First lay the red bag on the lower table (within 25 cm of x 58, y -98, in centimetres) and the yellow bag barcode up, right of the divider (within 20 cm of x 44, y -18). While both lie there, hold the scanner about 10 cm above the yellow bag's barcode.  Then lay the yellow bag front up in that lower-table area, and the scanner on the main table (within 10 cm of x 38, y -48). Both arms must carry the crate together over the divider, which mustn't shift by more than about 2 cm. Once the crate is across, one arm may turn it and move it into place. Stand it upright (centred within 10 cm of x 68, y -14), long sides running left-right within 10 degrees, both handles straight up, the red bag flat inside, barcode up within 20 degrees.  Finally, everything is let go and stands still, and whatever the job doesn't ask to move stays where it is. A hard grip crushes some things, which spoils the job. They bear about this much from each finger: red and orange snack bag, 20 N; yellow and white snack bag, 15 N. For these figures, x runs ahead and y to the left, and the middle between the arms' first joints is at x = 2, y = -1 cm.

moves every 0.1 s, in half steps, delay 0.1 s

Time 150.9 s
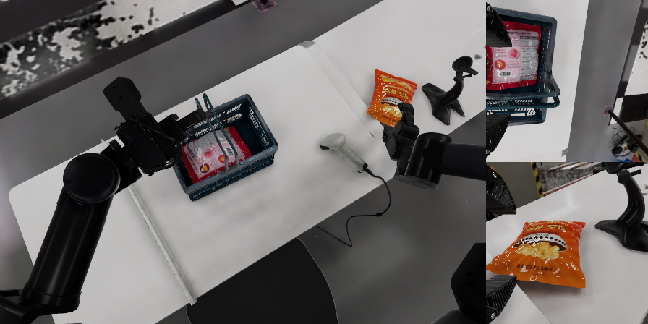C571 R623751375519558579475581447072e628639286 L463686336515584553582459541079e428635223

L490498489
L485496489
L487496490
L489498491
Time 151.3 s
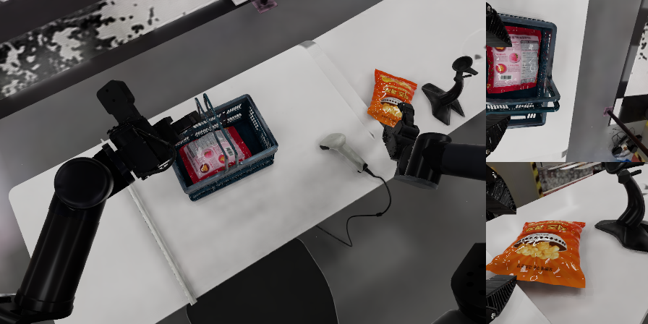C571 R623751375519558579475581447072e628639286 L461685334515584553582459541079e426635222

L488498492
L491498491
L494498495
hold
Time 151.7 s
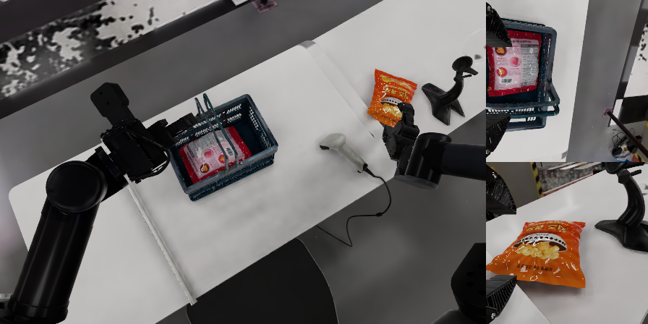C571 R623751375519558579475581447072e628639286 L459685332515584553582459541079e425635220

hold
hold
hold
R501508503496500500484
R505518504490500498484
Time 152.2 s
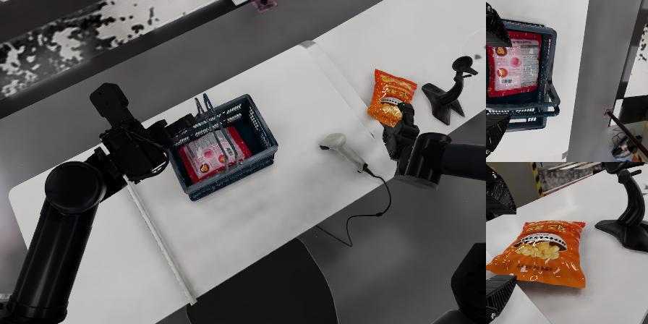C571 R623751375519559579475580446070e628639286 L459685332515584553582459541079e424635220

R507518508491502496471
R507518510491502496479
R507518508490500498470
R509518509491500496479
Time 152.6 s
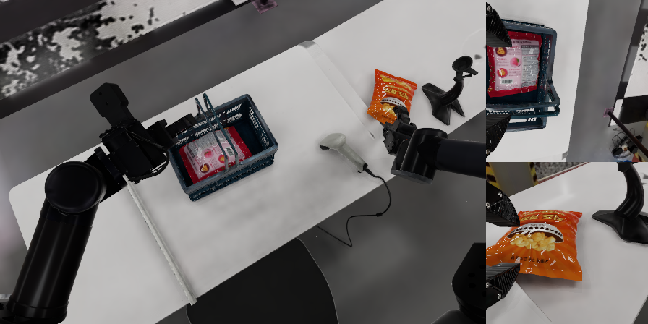C571 R624755376521565573475576440041e625641287 L459685332515584553582459541079e424635220

R512518508489500495471
R507520508491500496480
R510520511495500496486
R508528510496500498495
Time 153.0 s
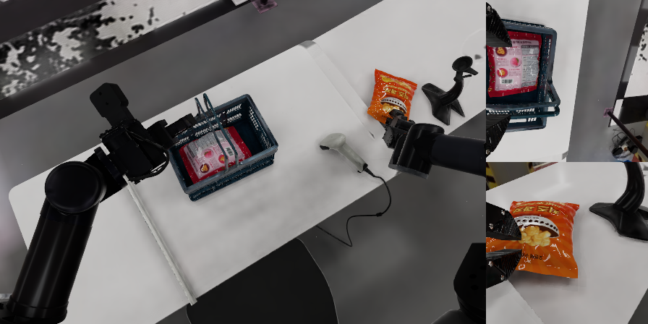C571 R625759378522569569476573435011e623643289 L459685332515584553582459541079e424635220

R510522517
R514514522
R516508523
R515502524
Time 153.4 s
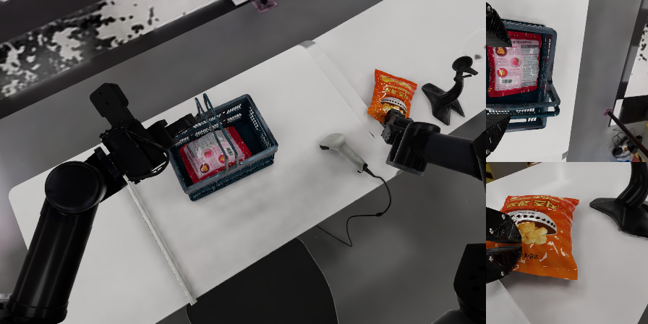C571 R626763382522570568476571434002e618648290 L459685332515584553582459541079e424635220

R515500526
R514498528
R514498528
R514498528
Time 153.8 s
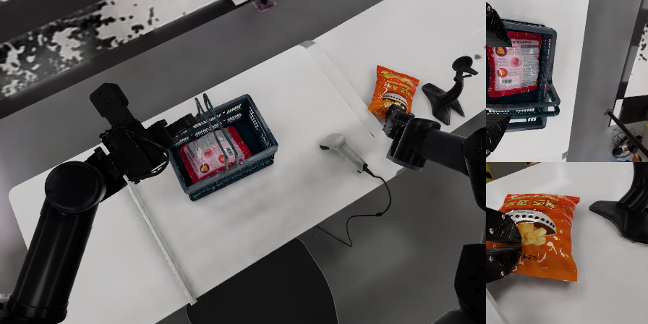C571 R628764387522570568476571434002e614651290 L459685332515584553582459541079e424635220

R514498528
R515498526
R510484511
R504470495
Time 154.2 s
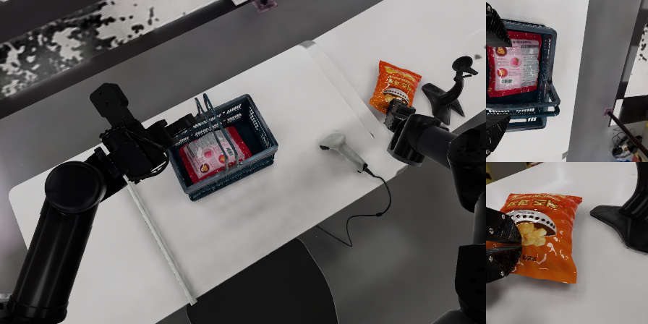C571 R630764391522570568476571434002e609654291 L459685332515584553582459541079e424635220

R495458482501498498506
R485456474500498500506
R483458470499498502523
R482460468499498502521
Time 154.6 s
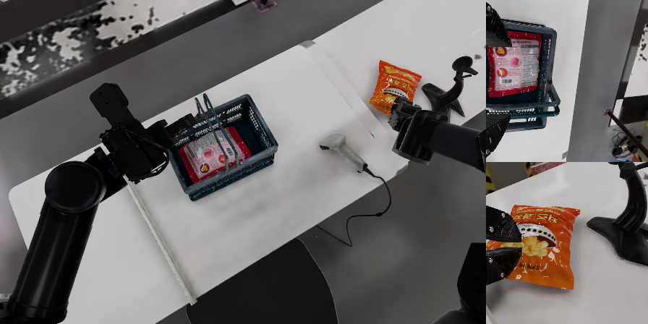C571 R630755388523569568477572435008e619644291 L459685332515584553582459541079e424635220

R484460467498498499535
R484458467498498499525
R485458469500500500536
R485458469501500503526
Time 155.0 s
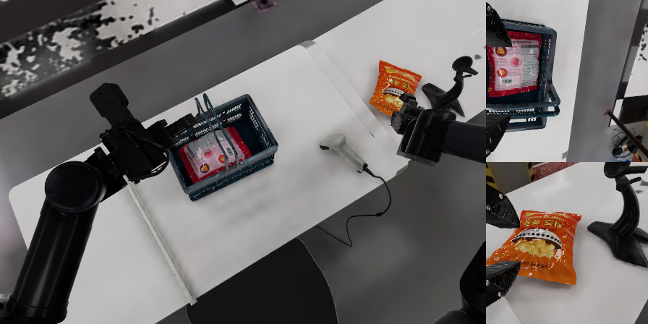C571 R627747382523570568478572434041e626635289 L459685332515584553582459541079e424635220

R488474484501498503516
R495492496500500500506
hold
hold
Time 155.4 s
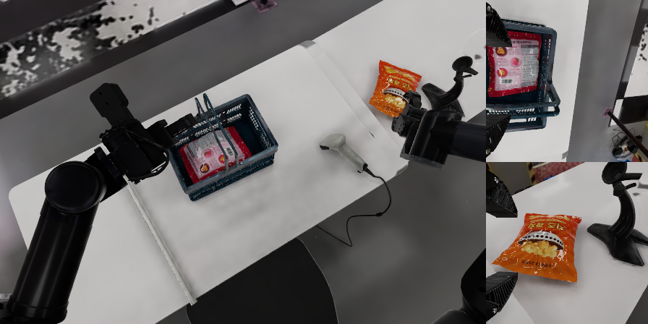C571 R626742378523570568477572434066e630631287 L459685332515584553582459541079e424635220

hold
hold
hold
hold
